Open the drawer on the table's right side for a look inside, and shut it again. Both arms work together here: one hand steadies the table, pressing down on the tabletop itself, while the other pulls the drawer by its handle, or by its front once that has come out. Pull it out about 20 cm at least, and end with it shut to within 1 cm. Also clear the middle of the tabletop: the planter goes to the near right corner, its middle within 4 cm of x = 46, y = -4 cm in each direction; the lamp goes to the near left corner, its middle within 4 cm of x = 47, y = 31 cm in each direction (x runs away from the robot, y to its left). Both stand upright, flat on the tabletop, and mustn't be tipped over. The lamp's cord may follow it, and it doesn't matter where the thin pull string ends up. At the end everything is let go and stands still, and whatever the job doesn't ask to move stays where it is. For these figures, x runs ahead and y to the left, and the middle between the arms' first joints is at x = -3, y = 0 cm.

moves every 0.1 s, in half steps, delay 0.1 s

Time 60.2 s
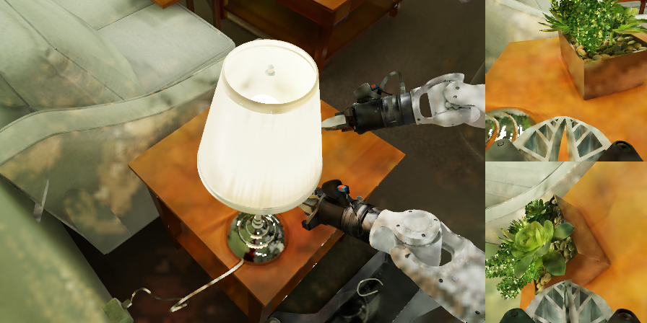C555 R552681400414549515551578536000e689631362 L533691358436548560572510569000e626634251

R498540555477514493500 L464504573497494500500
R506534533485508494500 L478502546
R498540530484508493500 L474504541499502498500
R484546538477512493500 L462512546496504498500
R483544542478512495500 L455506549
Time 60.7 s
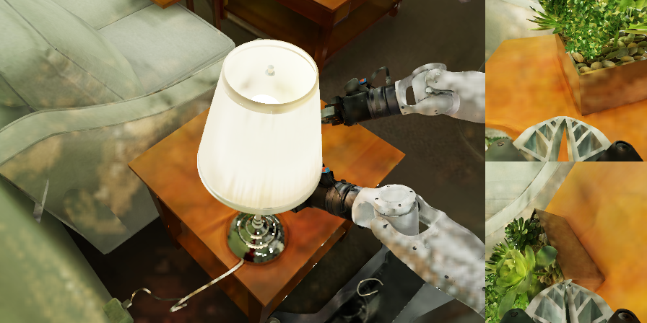C555 R547685410417553515555581518000e678629364 L526694370435551557571512570000e619637264

R480546529482510494500 L453506540500510500500
R475548517485508494500 L455508534499516498500
R476542509488506494500 L455506524498512501500
R495538504492504493500 L474502518500506500500
R500536500493502495500 L480502513500508500500
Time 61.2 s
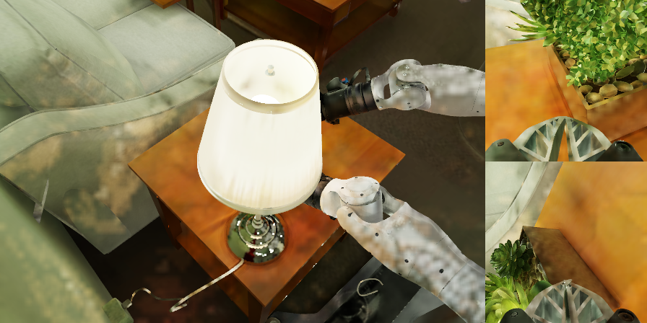C555 R537690417418555515557582505000e662622367 L516696378441552562577512563000e606637270

R498536501493502495500 L482502512502512499500
R498534501493502495500 L480500511500512500500
R502532499493502495500 L485500510500508500500
R507532499495502494500 L488498510501508502500
R507530499496500495500 L489500509500508500500
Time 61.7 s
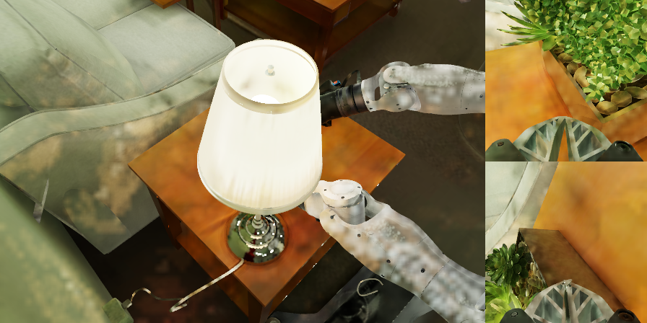C555 R533692417419556515557582502000e653615367 L512697380447552567582512556000e599635271

R507530499496500495500 L488500507500506500500
R509532498495502494500 L489498512500506500500
R514528499495502494500 L493500508
R520526499495502494500 L495496507
R521524501496502495500 L501498504
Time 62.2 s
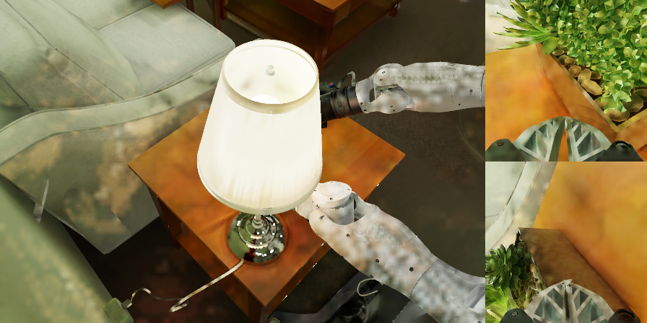C555 R530693417419556516557582501000e644607367 L510698382450552569585512552000e595634272

R520522499 L501496504
R520522499 L501498504
R520524499 L501498504
R522524498 L501496504
R522524498 L501496504
R522524498496500495500 L501496504
R523526500496500495500 L501496504
R524526501496500495500 L501496504
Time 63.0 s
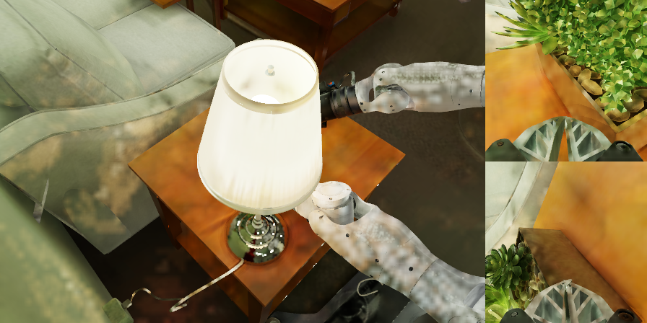C555 R530693417419556516557582501000e644607367 L510698382450552569585512552000e595634272

R524526501496500495500 L501496504
R524526501496502495500
R521524501
R521524501
R523526500496500495500
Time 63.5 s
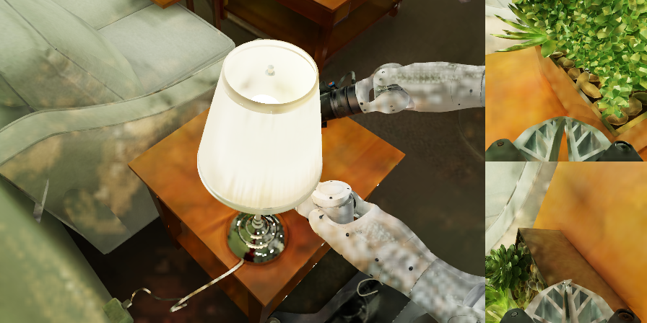C555 R530693417419556516557582501000e644607367 L510698382450552569585512552000e595634272

R524526501496500495500
R524526501495502497500
R522524502496502495500
R522522502496500495500
R521522501
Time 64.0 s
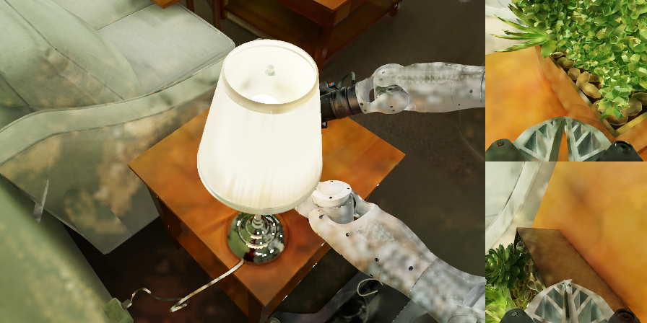C555 R530693417419557516557582501000e644607367 L510698382450552569585512552000e595634272

R522522502
R522522502
R522524502
R521526501496502495500
R523526500496502495500
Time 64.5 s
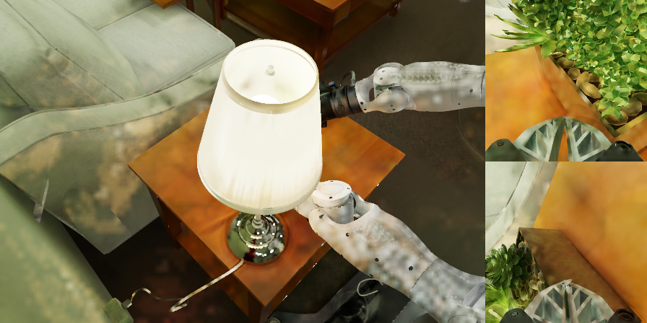C555 R530693417419556516557582501000e644607367 L510698382450552569585512552000e595634272

R522524498
R523524500
R524528501495502497500e498496501
R522526502495502497500e491490502
R521524501496500495500e494492502
